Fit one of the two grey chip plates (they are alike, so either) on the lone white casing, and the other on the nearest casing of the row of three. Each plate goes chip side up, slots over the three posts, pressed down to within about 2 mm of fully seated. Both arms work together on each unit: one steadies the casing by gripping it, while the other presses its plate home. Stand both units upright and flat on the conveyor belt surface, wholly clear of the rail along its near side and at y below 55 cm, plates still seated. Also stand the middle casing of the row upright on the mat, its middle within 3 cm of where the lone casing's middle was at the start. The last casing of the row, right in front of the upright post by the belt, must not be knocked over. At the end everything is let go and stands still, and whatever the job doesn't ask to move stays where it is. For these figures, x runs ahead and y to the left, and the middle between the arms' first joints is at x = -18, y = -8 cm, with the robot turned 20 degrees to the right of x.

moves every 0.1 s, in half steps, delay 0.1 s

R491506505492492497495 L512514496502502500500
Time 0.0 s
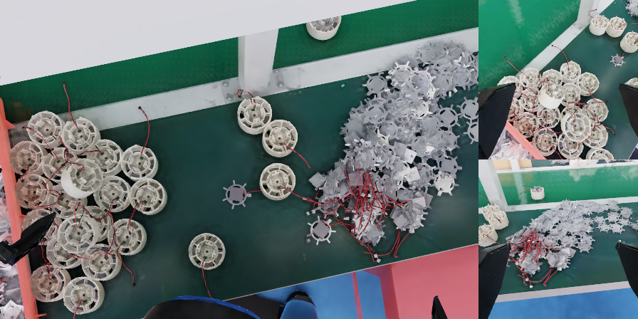C578 R569682251485524596599504515082e541691192 L439668279550561561579495439082e413663221

R483512508483482494495 L524528495502506500500
R462528519462462487484 L555564487502512502500
R445542527447446481487e578436480 L580592480502518502500e526560466
R431552531438434472480e596420496 L599610467502518502500e537528415
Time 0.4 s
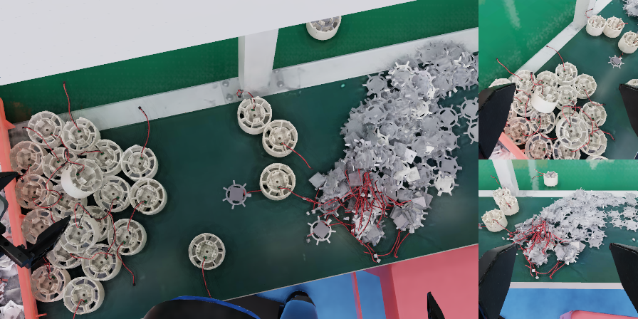C578 R565685254472539588596501530069e547687192 L443675278552559562578496438082e415666219

R423556532436430470486 L608612458504516501500
R424558534441432461484 L615600451512514496500
R429560531444434453490 L629588449524510483500e469336619
R433562529449436446490 L645584439532508464495e464490678
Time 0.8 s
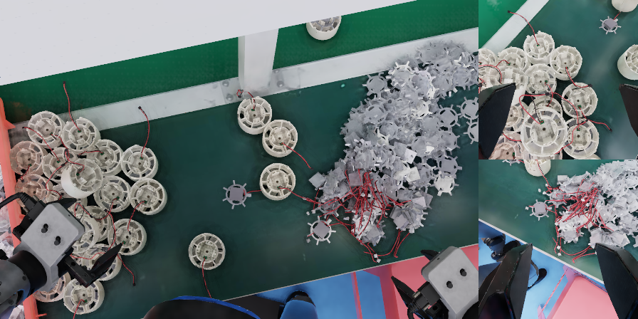C578 R552693260455575549573499569046e564672199 L456697272550568554572503430082e416652210

R435564525452436440494 L635576424527510456495
R436570520455440433500 L583574441520514469500
R441578514456442427500 L575594424505526473500
R454588506464446424500 L564580421496532482500
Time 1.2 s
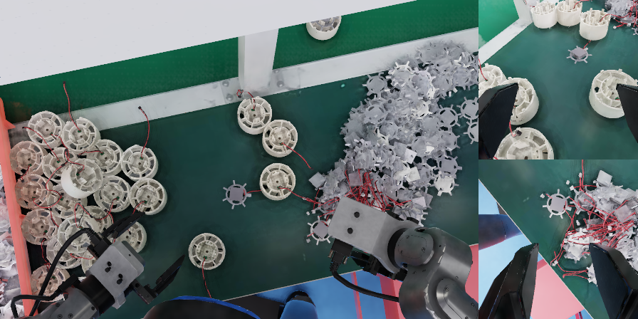C578 R537701269474596514536496593039e570661228 L475709268565541564568505427078e413661225

R469590506472450425500 L543548442496528488500
R495582507487464447500 L524516467499516492500
R514572512498476468500 L516500482499508494500
R518548516504488485500 L512492486499504496500
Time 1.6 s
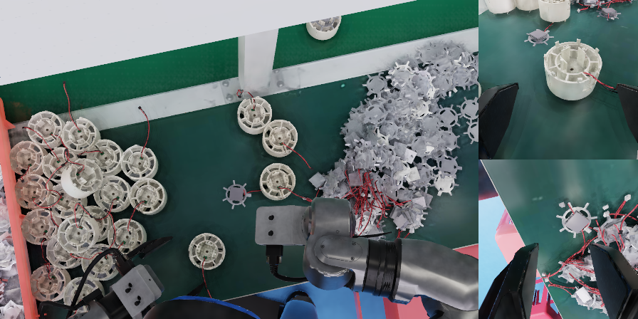C578 R530716268509599495505504600039e558661252 L481719261574538555559501419078e416673220

R505528520507490495500 L511490491499504494500
R501508520508496499500 L511490491499502494500
R498498518508498501500 L511490491
R496492519508498501500 L509492493
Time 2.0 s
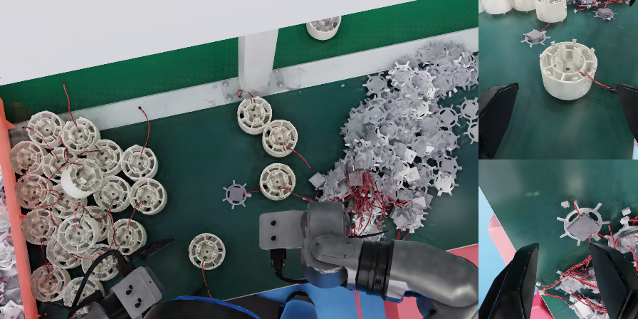C578 R532722268513599495500505600039e557664251 L482718260575538554558501419078e416673220

R496492517508498501500 L505492495
R498492516508500499500 L504496498
R498492516508500499500
R498492514
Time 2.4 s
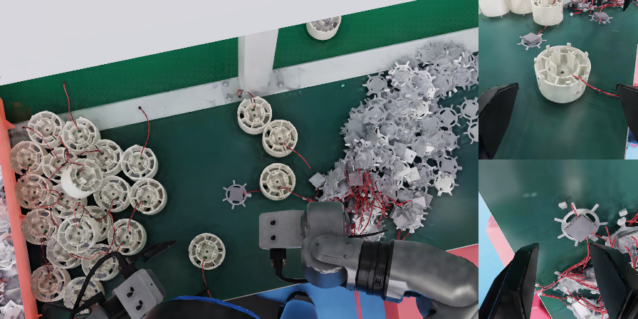C578 R532722269513599496500504600039e557664251 L482718259576537553558500418078e416673219

R497494510
R497496506
R499496504
hold
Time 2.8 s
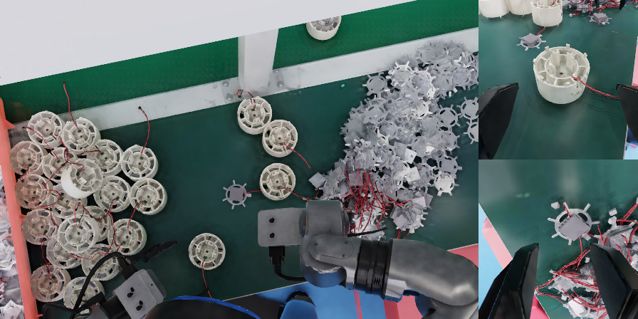C578 R532722270513599498500502600039e557664252 L483717259576537553557500418078e416673219

hold
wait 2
R496504502
R495506507
R493516511
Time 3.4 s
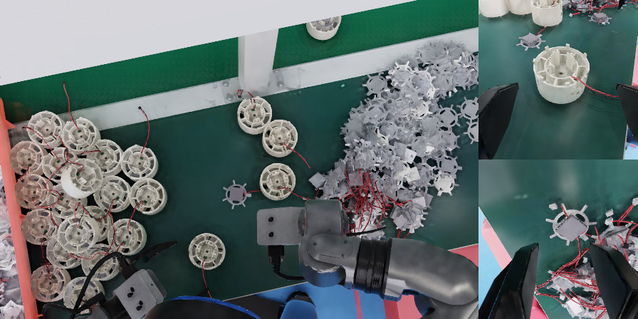C578 R531722271513599499500501600039e556664252 L483717259576537553558500418078e416673219

R493524511500498500500
R499526506
R504526499
R506518497
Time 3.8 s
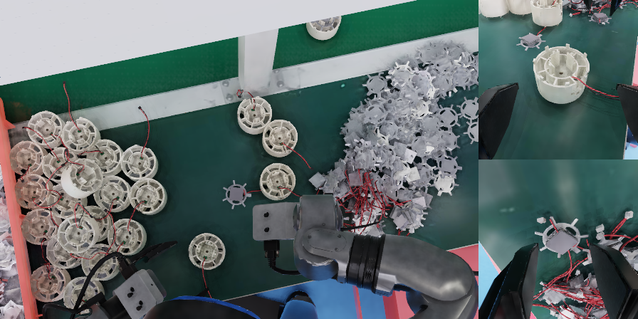C578 R530725273513599500499501600039e555666253 L483717259576537553558500418078e416673219

R504514498
R504510498498500500493
R503508496498500500493
R501506496
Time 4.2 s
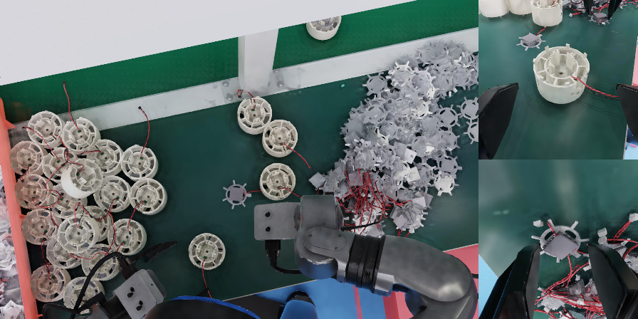C578 R530726273513599500499501600035e555667252 L483717259576537553558500418078e416673219

R501504496
R503504496
R501504496
R502502498
hold
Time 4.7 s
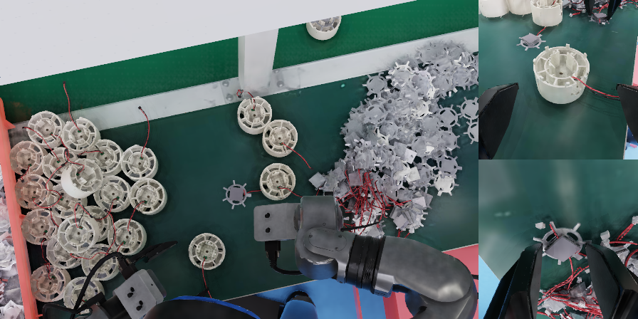C578 R530727273513599499499501600033e555667252 L483717259576537553558500418078e416673219

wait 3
R502500498500502498479
R502500498500502498479
R502502498500500500488
R500502498498500500488
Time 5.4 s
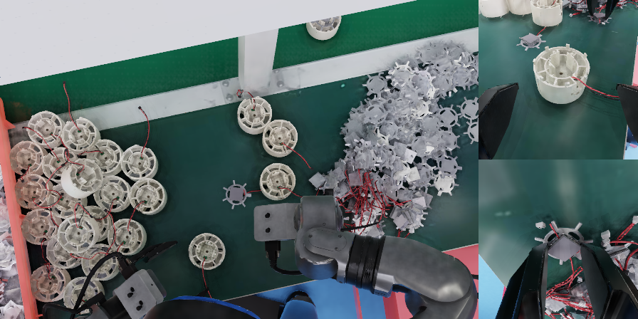C578 R530727273513599499499501600024e555667252 L483717259576537553557500418078e416673219

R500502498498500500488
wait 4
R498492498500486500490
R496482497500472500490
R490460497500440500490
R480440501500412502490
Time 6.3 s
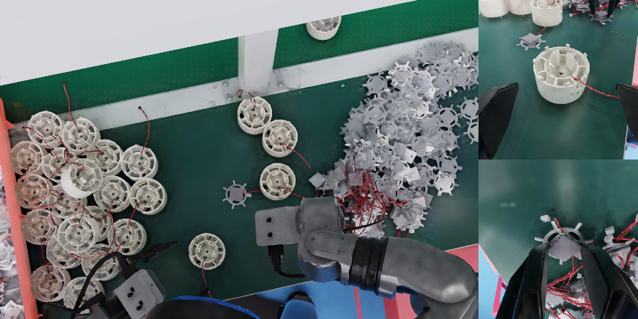C578 R531725272514599500489501599024e556664252 L483717259576537553557500418078e416673219

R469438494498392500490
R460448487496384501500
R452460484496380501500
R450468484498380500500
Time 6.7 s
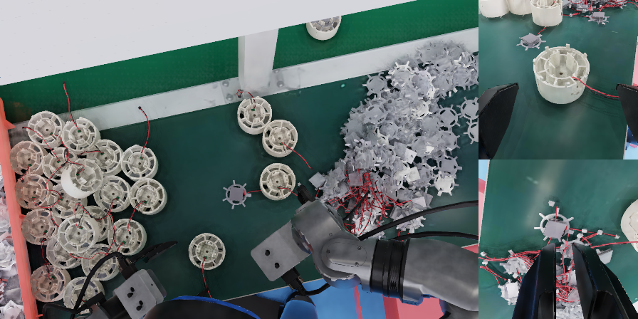C578 R527715272510599508433500575012e559653251 L483717259576537553557500418078e416673219

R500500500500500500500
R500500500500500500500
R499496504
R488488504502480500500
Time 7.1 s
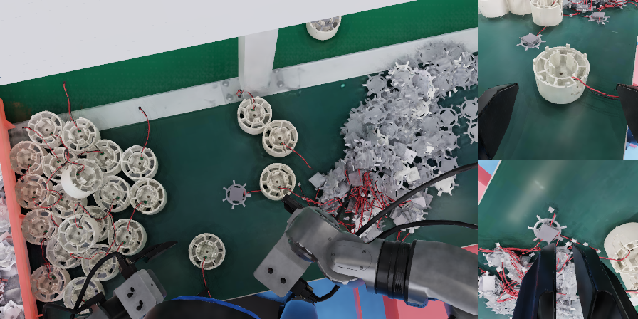C578 R524714271507599509419501558012e560652251 L483717259576537553557500418078e416673219

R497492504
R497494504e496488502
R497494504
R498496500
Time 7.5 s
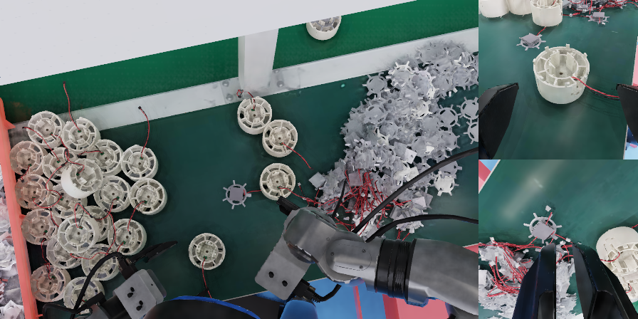C578 R524713272508599511416501554012e560651251 L483717259576537553557500418078e416673219

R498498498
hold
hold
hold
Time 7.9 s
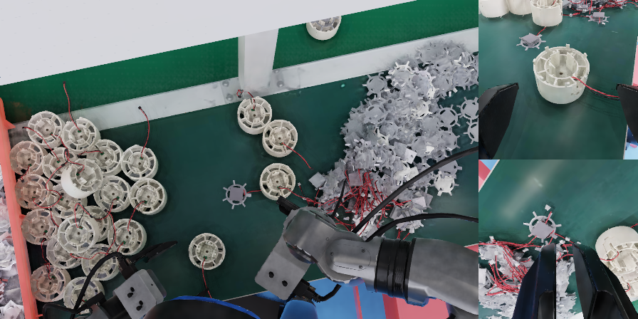C578 R524713272508599510416501554012e560651251 L483717259576537553557500418078e416673219

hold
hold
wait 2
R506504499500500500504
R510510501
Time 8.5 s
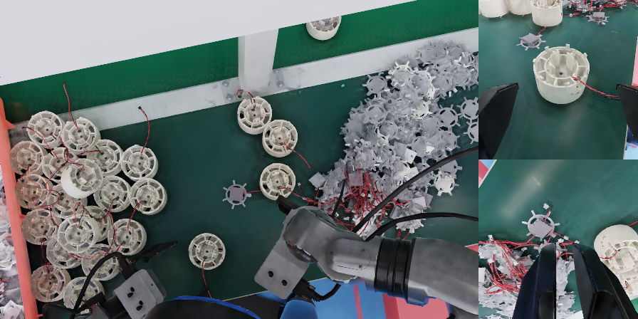C578 R523713272507599511416500554013e560650251 L483717259576537553557500418078e416673219

R524520501498496500516
R534530498498492500514
R536534499498492498516
R530536500498492498510
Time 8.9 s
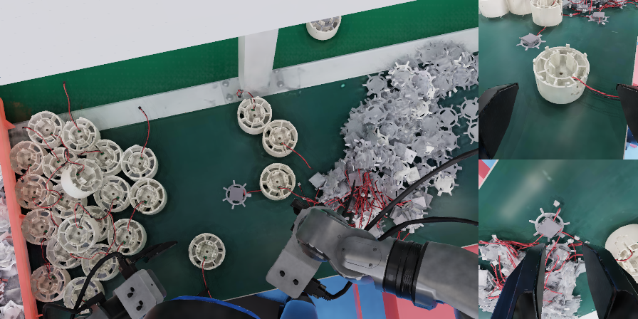C578 R527716272506599510415500552030e562650249 L483717259576537553557500418078e416673219

R520530501500494498505
R512526500
R506516499
R502510498
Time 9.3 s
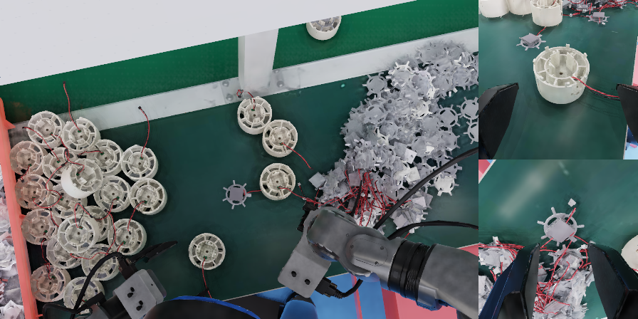C578 R530720273506599510413500550037e563652248 L483717259576537553557500418078e416673219

R501506496
R501506496
R501504496
R499504496
R499504496
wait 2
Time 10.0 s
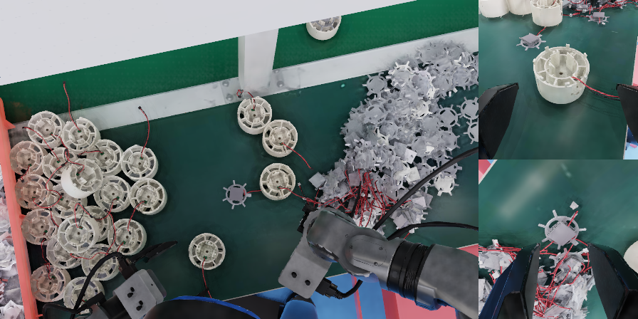C578 R531721272506599510413501549037e562652248 L483717259576537553557500418078e416673219

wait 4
R502504502
R502508504
R503518508
R503526508
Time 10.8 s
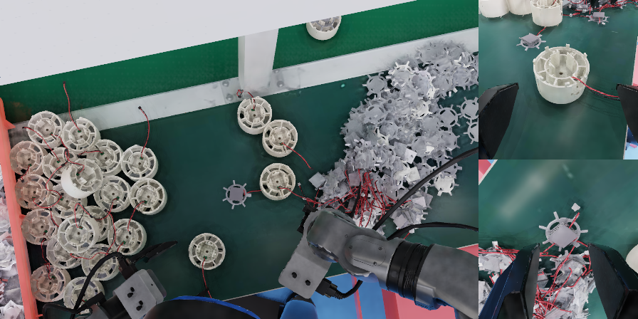C578 R531722272507599510413501549037e562653248 L483717259576537553557500418078e416673219

R505524507
R505520505
R505514505
R502510504
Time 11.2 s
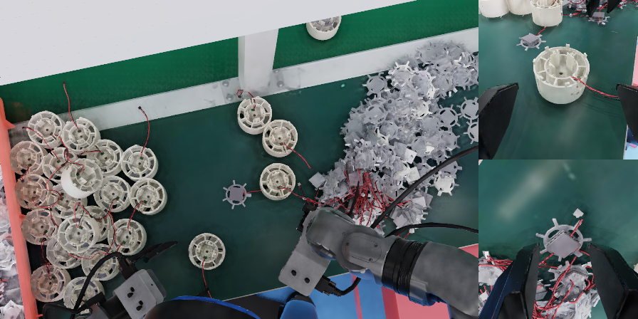C578 R531726273506599510413501549037e561655249 L483717259576537553557500418078e416673219

R502504504500502500495
R500502502500502500495
hold
hold
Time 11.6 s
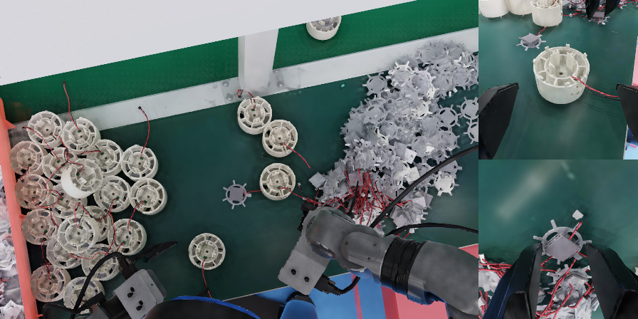C578 R531727273506599510413500549033e561656249 L483717259576537553557500418078e416673219

hold
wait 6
R502498500500500500479
R502498500500500500479
R500500500500500500488
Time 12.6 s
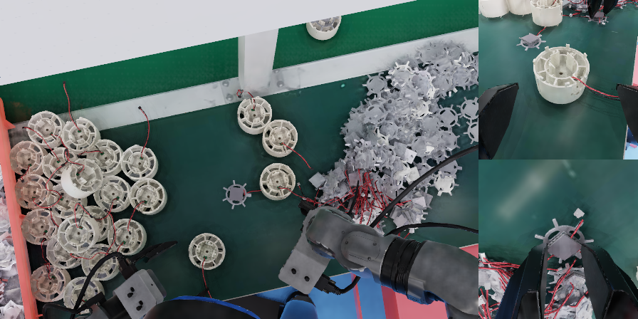C578 R531727273507599510413501549025e561656249 L483717259576537553557500418078e416673219

R500500500500500500488
R502500500500500500488
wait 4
R500486498
R498472496
R481444492500476500490
R465422494500450502490
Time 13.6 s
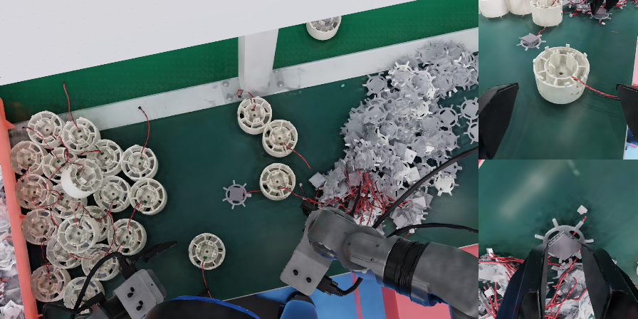C578 R531724273507599510413501549024e562654249 L483717259576537553557500418078e416673219

R450430488500418502490
R443448483498400502490
R435466482498388500490
R431476485498386500490e468496532
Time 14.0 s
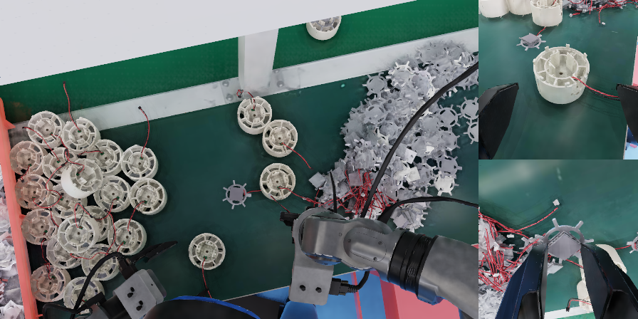C578 R524713272500599512400500504024e560647250 L483717259576537553557500418078e416673219

R429484483500386500490e460508537
R428484487502388500490
R428486487504388499490
R430488489504388499490
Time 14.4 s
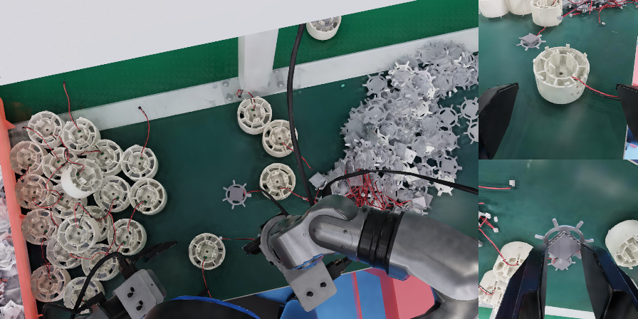C578 R510710268492599507422498438024e552647257 L483717259576537553557500418078e416673219

R432492489504390499490
R432492493504390499490
R437492496506394499490e432528523
R442494501508396499490
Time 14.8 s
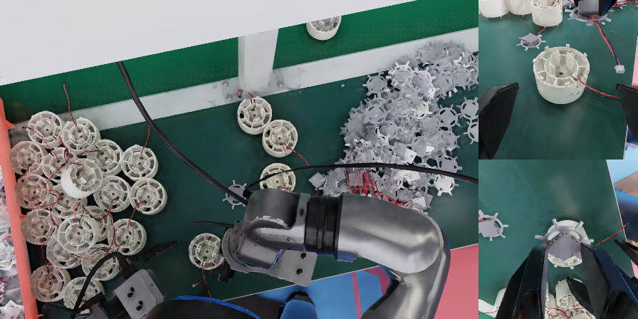C578 R497710264487599497481495402024e540648263 L483717259576537553557500418078e416673219

R459500511510412501490
R471506512510422503490
R486512502504446501490
R495516493498462500490
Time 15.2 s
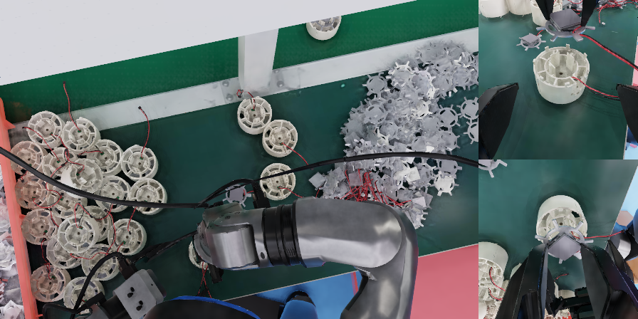C578 R490710265489599496532500405024e531643265 L483717259576537553557500418078e416673219

R499512496496482501490
R498504502500492502490
hold
R497498504
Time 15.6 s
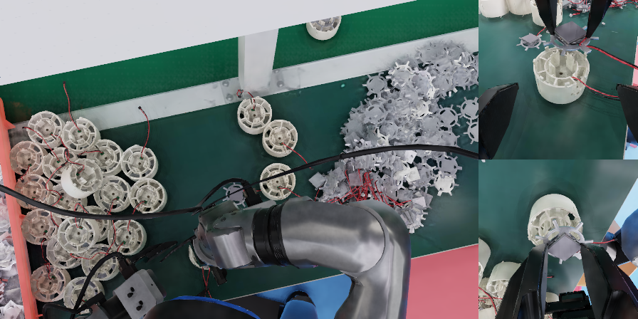C578 R490712264489599492543498410024e528638264 L483717259576537553557500418078e416673219

R499498504
R499498504
R499498504
hold
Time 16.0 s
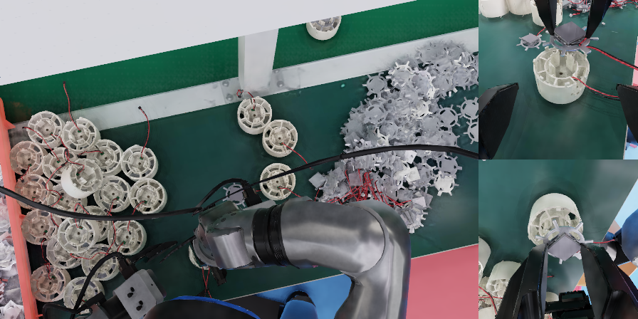C578 R490712264489599492543498410024e528638264 L483717259576537553557500418078e416673219

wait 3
R498502500 L502504504
R498502500 L505508509498498502500
R494506501 L514518518498496502495
R492510499e473488497 L523524521496494502500
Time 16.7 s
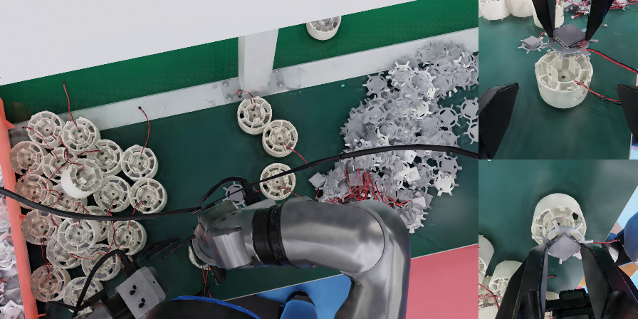C578 R489712264488599494543499410024e527638264 L484718261576536554558501419077e417675220

R492514501498498498490e471488496 L529524522
R494516497 L526526517495498505500
R498516498 L520520512
R500514498 L513516504
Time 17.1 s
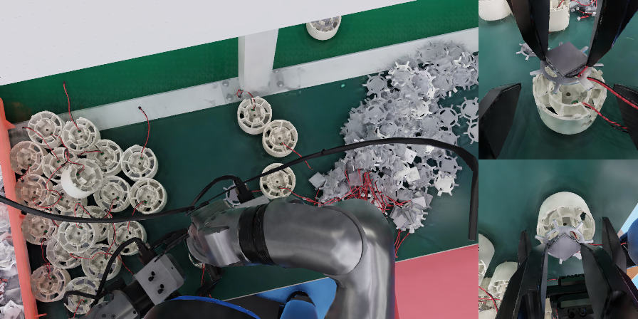C578 R488714265489599494545500411024e523637264 L489720265574536556560501420073e420681221

R501510496e483488496 L504512501498500502485
R501508496e479482493 L502508500498500500485
R501504496 L500504500500500500473
R503506496 L500500500500500500480
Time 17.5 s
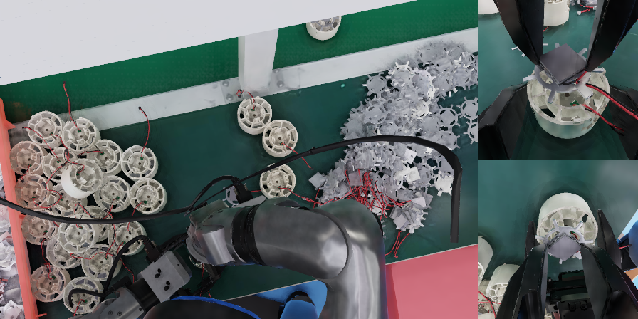C578 R488715265489599494546500411024e521635263 L490722266574538556560500420055e421683221

R502504498 L500500500500500500489
L500500500500500500489
L500500500500500500489
hold
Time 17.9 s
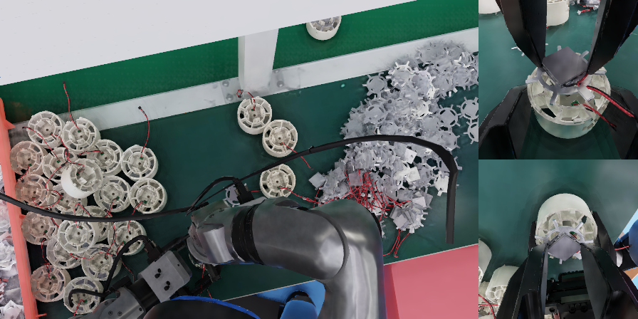C578 R488715265489599494545499410024e521635263 L490722266574538556560500420051e421683221

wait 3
R502498498
R501496496
R501496496
Re485482492
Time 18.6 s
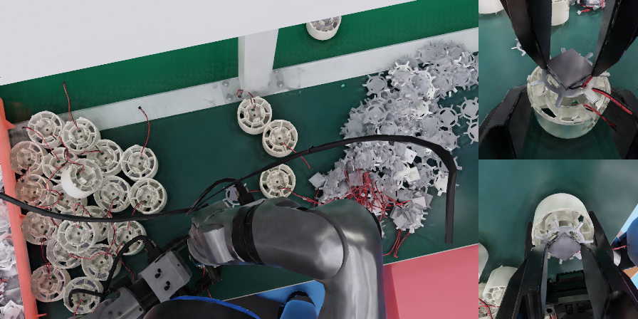C578 R488716264490599493544498410024e520635263 L490722266574538556560500420051e421683221

R498500502e481482490
R500506500
R500506500
R501502504
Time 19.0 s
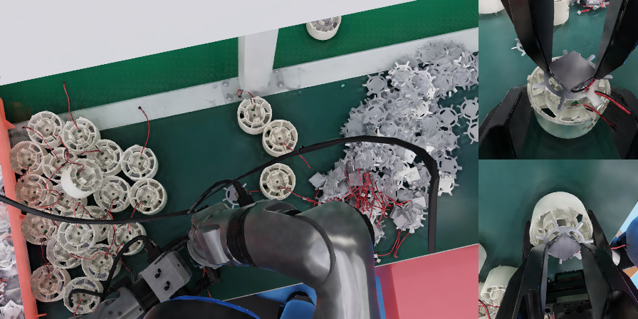C578 R488716264489599493545498410024e518633262 L490722266574538556560500420051e421683221

hold
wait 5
R500502500
hold
R500504500e485492494
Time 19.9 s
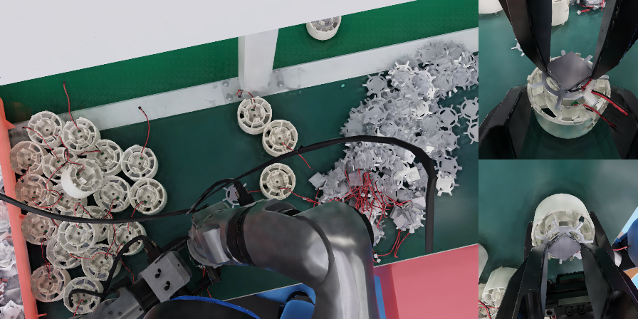C578 R488716264489599493544499410024e518634262 L490722266574538556560500420051e421683221

R500506500e483492494
R500506502
R502506502
R502508502
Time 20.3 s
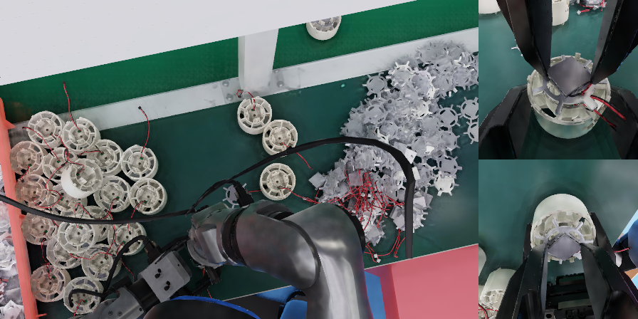C578 R488717264489599493545499410024e516633261 L490722266574538556560500420051e421683221

R502510500
R502510500e488500498
R500510502e485500496
R502510502
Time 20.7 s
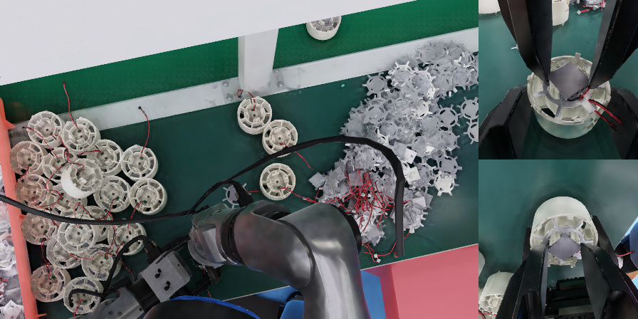C578 R488718264489599493545499411024e515634261 L490722266574538556560500420051e421683221

R500500500
hold
R500498500
R502498500
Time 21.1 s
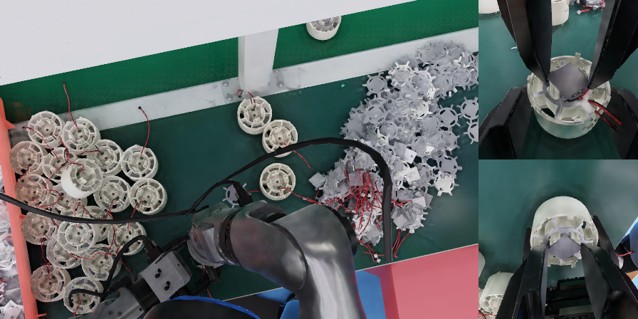C578 R488718264489599493544498410024e514633261 L490722266574538556560500420051e421683221

R502500500
R502496500500500500514
R502494500500500500509
R504476503500500500505
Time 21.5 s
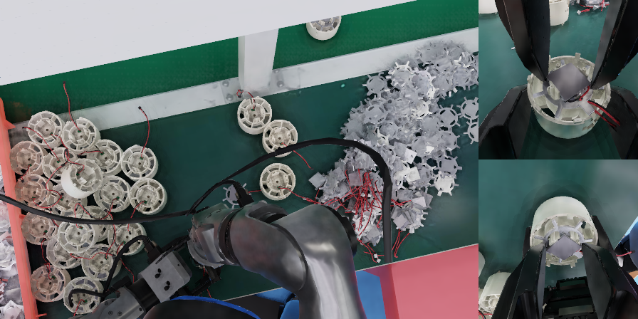C578 R488718264489599493544499410030e514632261 L490722266574538556560500420051e421683221

R507460505
R556454509500522498500 L499482506
R602460509499542494500 L496464513
R639478512498566488500 L488432546500484498490
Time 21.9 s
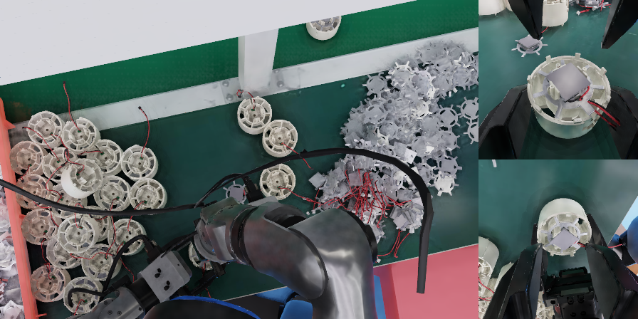C578 R493711266488599495537500407033e519627259 L490721266574538555559501420051e421683222

R649492511498576484500 L477414575498468498490
R619500517498594482500 L464430614498444500490
R585504521495608480500e548514500 L455456637496426502490
R544506527491616481500e520526514 L440488645494418503490
